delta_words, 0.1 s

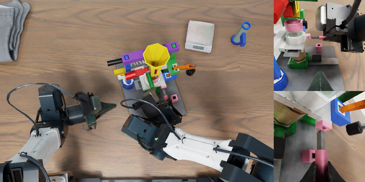R 100 832 248, 28 51 82, 68 -70 21, 12. L -75 783 221, 94 20 28, 29 -1 -96, 0. Camera 925, 0 95 33, 100 0 0

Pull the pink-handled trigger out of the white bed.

R right 5 near 10 tipaway 1 close 12 L right 0
